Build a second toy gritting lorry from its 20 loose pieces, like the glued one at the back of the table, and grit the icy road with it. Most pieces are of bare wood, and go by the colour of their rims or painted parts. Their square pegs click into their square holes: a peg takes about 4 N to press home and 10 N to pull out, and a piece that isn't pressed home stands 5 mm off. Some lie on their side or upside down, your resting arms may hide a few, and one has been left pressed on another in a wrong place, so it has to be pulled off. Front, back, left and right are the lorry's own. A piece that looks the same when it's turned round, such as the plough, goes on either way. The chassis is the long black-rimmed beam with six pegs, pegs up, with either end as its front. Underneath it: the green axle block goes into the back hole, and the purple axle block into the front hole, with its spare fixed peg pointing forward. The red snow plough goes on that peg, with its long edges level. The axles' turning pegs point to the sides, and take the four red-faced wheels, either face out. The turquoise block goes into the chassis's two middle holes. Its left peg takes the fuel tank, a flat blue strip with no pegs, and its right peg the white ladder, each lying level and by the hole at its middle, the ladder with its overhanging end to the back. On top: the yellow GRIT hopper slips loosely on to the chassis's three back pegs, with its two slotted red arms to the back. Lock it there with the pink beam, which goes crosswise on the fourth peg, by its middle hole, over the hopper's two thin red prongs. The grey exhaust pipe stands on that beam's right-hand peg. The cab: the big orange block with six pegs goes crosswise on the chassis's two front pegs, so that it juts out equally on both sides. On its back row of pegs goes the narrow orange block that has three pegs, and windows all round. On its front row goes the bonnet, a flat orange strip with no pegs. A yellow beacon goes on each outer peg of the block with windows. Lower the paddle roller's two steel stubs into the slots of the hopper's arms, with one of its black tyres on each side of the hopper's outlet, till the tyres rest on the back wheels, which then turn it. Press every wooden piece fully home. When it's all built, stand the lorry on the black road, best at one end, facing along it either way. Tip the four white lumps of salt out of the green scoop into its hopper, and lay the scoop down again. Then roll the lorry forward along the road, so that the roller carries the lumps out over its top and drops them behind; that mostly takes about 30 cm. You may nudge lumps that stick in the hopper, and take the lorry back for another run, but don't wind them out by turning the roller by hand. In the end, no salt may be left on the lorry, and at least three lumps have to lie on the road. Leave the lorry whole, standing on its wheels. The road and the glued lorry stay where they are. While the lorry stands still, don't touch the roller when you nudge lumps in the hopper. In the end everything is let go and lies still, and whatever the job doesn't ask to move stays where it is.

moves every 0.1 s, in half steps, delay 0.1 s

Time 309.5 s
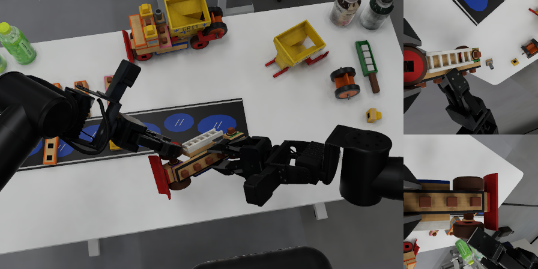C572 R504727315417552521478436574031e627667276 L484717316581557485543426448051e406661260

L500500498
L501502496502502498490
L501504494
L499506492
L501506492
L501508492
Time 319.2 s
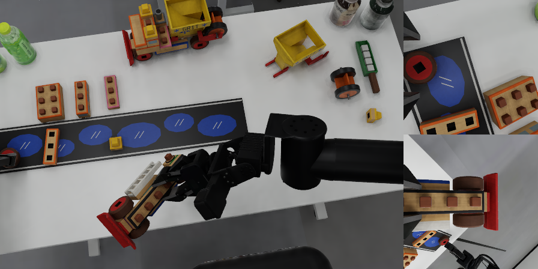C572 R476726297419556483447442562031e604674290 L373763325507594534598500482066e396667241

L501506494
L501506494
L501506494
L501504496
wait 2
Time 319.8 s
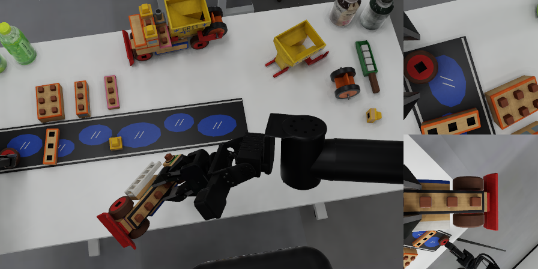C572 R476726297419556483447442562031e604674290 L373764324507594534598500482066e397668241

hold
L503516507
L504528511
L506532511
L503526509
L501516504
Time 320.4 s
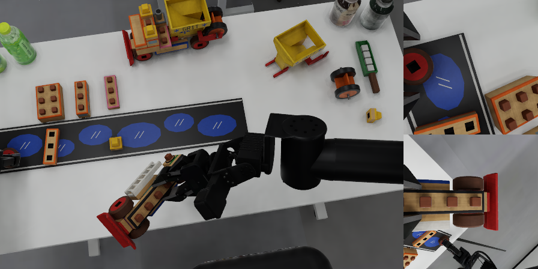C572 R476726297419556483447442562031e604674290 L373769327506594534598500482066e399670244

L501512504
L501512504
L503514505
L501514504
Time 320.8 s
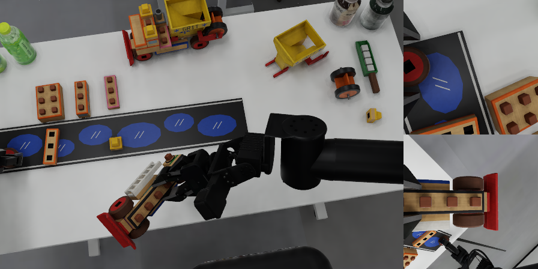C572 R476726297419556483447442562031e604674290 L374771327506594534598500482066e401672246

L501512504
L502510502
L502508502
L500506500500498500460
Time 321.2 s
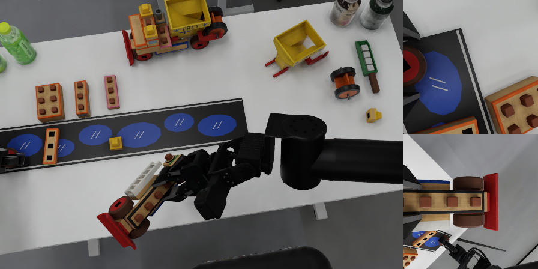C572 R476726297419556483447442562031e604674290 L374774328506594534598500482066e403674248

L502502500500498500460
L500500500500500500460
L500498502500500500460
L500498502500500500460
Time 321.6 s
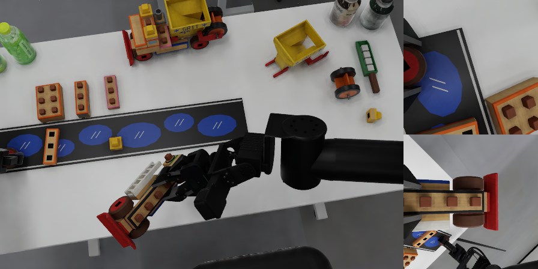C572 R476726297419556483447442562031e604674290 L374774328506594534598500483051e403674249

L500498500500500500460
L500498500
hold
hold
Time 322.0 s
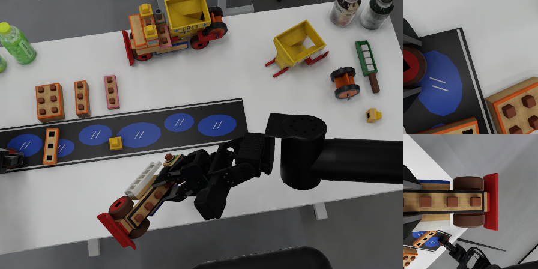C572 R476726297419556483447442562031e603675290 L374774328506594533598500483051e403673248

hold
R488508498498492500490 L528488501497506493490
R474516498496486497490 L557476499494512485490
R467520501497484495490 L569468501493514481490
R482510501499490496490 L565468499493514483490
R493504503 L567468499493514483490
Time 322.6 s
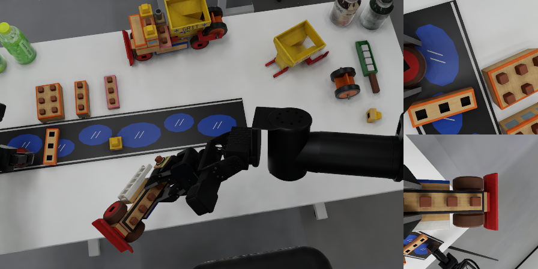C572 R472728296422557475440444558031e598676292 L385770327518594528596489476051e402671248

L567468499493514483490
L565468499493512483490
L567468499493512481490
L565468499495514481490
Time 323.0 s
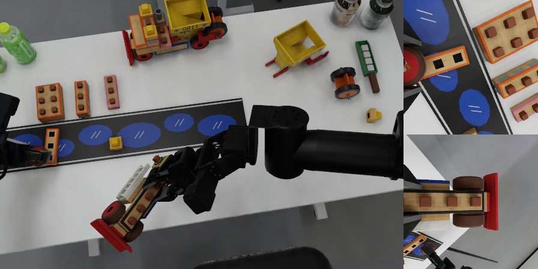C572 R471728296422557474440445558031e596676293 L399764326533592520591474468051e401668248

L567470499495514483490
L569470499493514483490
L569470499493514483490
L569470501493514483490
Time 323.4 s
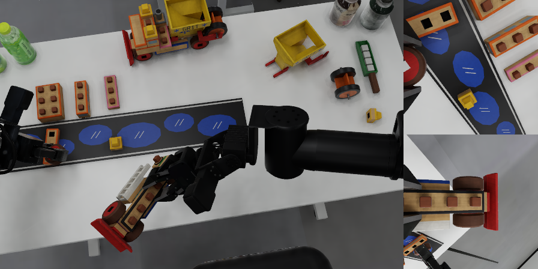C572 R471728296423558474440445558031e596676293 L414757326548587511583459461051e401667251

L569468499493514481490
L569468499493514483490e512506514
L567470497493514483490e514508514
L575470500493514479490
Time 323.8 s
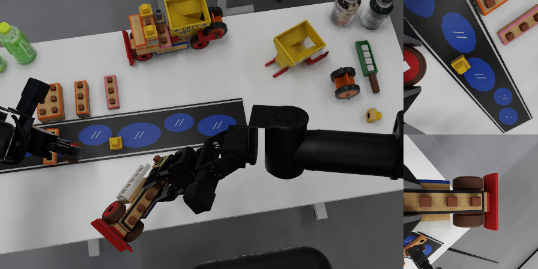C572 R471728296423558474440445558031e596676293 L427750325560580501572447456051e404667254

L569472497493514481490
L567470499493514483490
L567470497493514483490
L567472499493514483490
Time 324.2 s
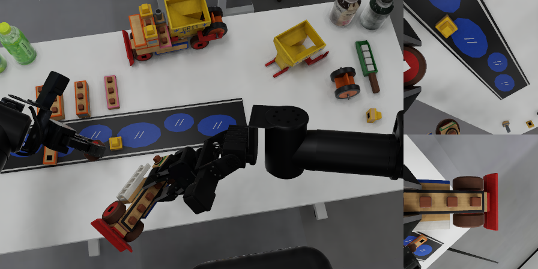C572 R471728296423558474440445558031e596676293 L442744324570571490559435453051e407667258

L565472497493514483490
L567470497493514483490
L567470497493512483490
L565470499493512483490
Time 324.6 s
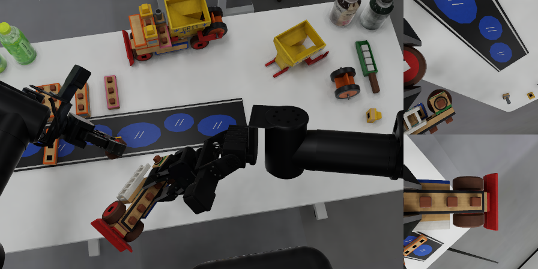C572 R471728296423558474440445558031e596676293 L455738323577560480545425451051e411667263

L559474498494512485490
L551478500496510487490
L541482499496508489490
L526490500497506493490
